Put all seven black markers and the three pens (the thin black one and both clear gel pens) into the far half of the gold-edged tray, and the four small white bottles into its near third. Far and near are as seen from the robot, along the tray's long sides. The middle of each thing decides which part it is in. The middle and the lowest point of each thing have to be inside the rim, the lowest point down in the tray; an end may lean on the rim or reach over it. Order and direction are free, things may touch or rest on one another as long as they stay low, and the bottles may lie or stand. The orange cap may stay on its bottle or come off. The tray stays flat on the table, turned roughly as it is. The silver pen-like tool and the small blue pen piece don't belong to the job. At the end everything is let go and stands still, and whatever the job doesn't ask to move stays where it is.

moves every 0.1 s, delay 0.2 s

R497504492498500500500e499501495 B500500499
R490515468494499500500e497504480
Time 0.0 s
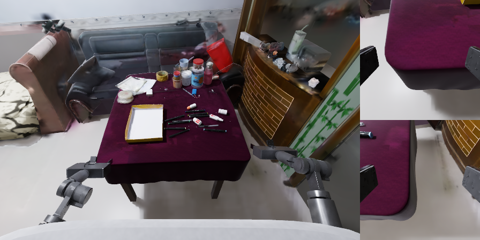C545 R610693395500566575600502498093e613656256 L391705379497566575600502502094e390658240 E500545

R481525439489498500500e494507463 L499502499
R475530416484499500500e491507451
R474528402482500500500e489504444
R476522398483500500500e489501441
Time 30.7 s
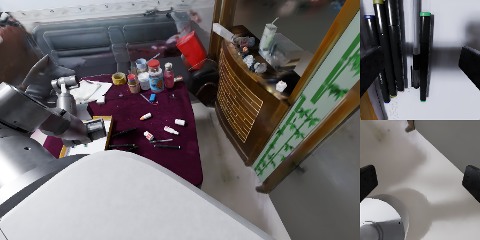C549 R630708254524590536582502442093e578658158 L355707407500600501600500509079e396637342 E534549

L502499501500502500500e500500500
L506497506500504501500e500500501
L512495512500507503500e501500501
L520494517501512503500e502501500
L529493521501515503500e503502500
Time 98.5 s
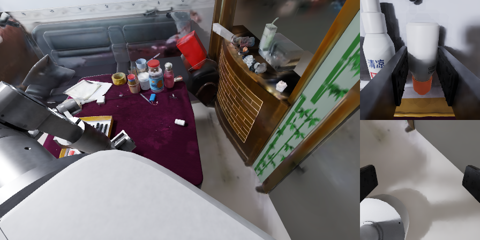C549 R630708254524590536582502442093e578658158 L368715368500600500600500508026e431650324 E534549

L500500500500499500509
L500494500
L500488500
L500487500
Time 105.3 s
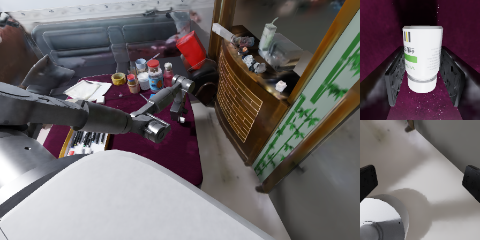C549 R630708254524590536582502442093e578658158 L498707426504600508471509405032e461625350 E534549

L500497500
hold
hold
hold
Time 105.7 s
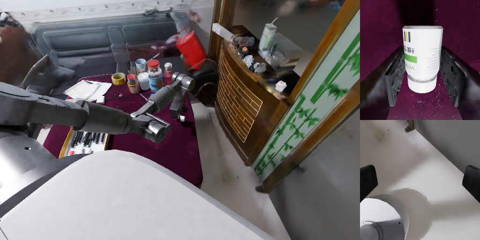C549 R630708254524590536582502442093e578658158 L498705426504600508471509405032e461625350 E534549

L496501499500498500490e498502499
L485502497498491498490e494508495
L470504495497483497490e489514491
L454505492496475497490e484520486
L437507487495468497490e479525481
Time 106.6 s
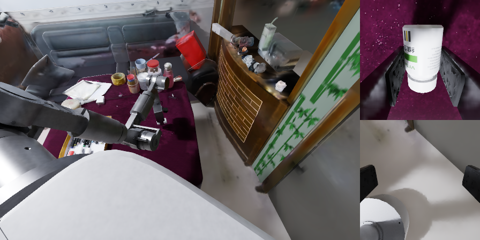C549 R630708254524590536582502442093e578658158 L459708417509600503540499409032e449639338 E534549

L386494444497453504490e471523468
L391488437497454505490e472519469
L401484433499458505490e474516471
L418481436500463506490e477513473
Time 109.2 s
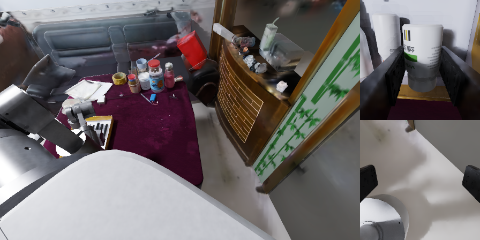C549 R630708254524590536582502442093e578658158 L379713367492600501599508509032e432655308 E534549

L501503500
L500504500
L500503500500500500514
L500500500500500500509
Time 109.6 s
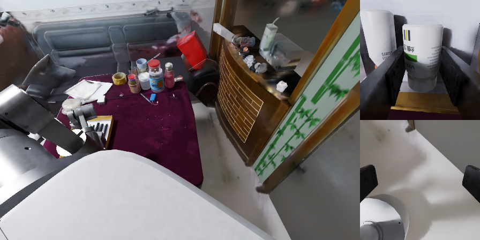C549 R630708254524590536582502442093e578658158 L379715367492600501599508509032e433655308 E534549

L500494500
L500488500
L500486500
L500486501
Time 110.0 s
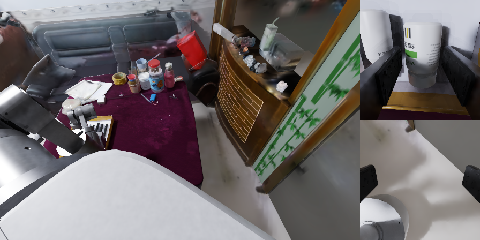C549 R630708254524590536582502442093e578658158 L379713367492600501599508509042e433655308 E534549

L500487501
L500487500
L500492500e506497507
L500492501500500500540e507497508
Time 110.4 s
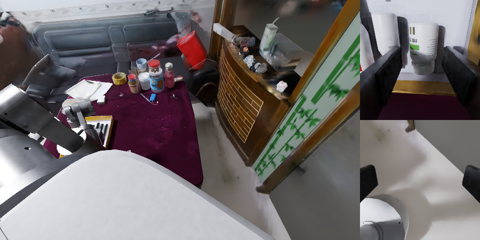C549 R630708254524590536582502442093e578658158 L379707367492600501599508509042e433654311 E534549

L500488501500500500540
L500487500500500500534
L499486500500500500513
L500491500
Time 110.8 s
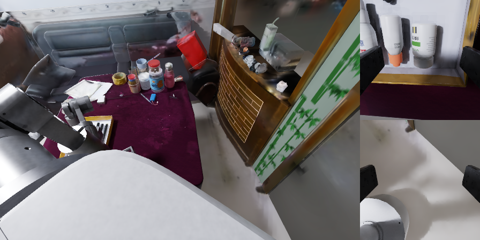C549 R630708254524590536582502442093e578658158 L379702367492600501599508509093e434653314 E534549

L500497500e506498505
Le506498503
hold
hold
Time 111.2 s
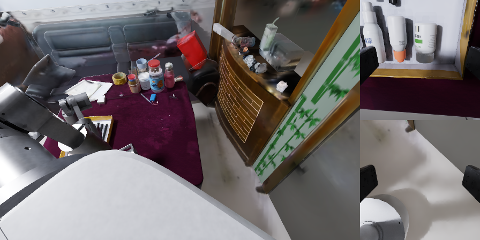C549 R630708254524590536582502442093e578658158 L379700367492600501599508509094e434653316 E534549

hold
L496492510502500500500e496498508
L488470532506500498500e482492530
L477444554510500497500e466482553
L469423563513500497500e456471565
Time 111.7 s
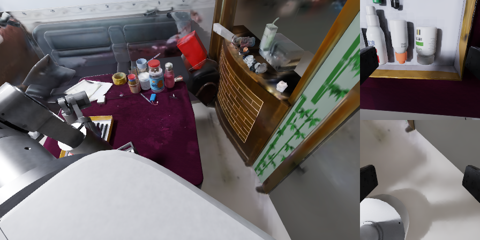C549 R630708254524590536582502442093e578658158 L377694373493600505599506509094e430649323 E534549

L466415556513501498500e453463563
L470424541511501498500e459464551
L481451523507500498500e473475531
L492480509503500500500e490490511
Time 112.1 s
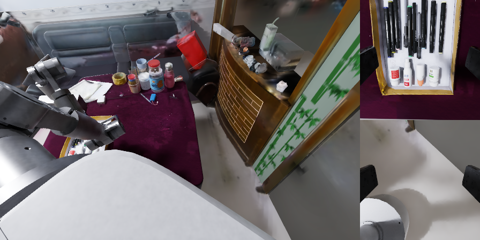C549 R630708254524590536582502442093e578658158 L364661395497597522600501509094e415639344 E534549

L499496502
hold
hold
hold
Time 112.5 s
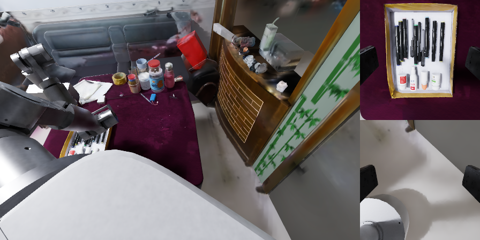C549 R630708254524590536582502442093e578658158 L362656397497597525600501509094e410634350 E534549

hold
hold
hold
hold
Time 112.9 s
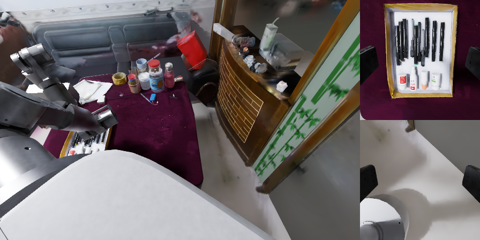C549 R630708254524590536582502442093e578658158 L362656397497597525600501509094e410634350 E534549

hold
hold
hold
hold
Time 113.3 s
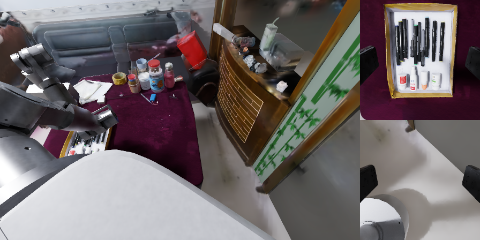C549 R630708254524590536582502442093e578658158 L362656397497597525600501509094e410634350 E534549

hold
hold
hold
hold
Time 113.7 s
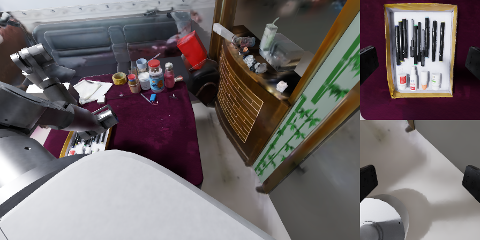C549 R630708254524590536582502442093e578658158 L362656397497597525600501509094e410634350 E534549

done
